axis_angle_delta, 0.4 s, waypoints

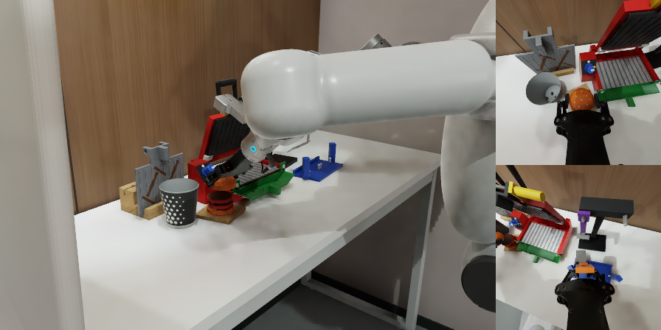R 560 -168 155, 62 25 -75, 33 -94 -4, 16. L 550 191 93, 74 -11 -67, -15 -99 0, 61. Camera -152 909 467, 62 -71 -32, -75 -66 0

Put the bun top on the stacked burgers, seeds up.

right position: 4.5 -4.3 -1.1; rotation: -0.36 0.60 -0.72 8.2; gripper: 0.0
left position: 1.3 -0.3 -1.5; rotation: -0.01 -0.10 0.99 0.4; gripper: 5.8
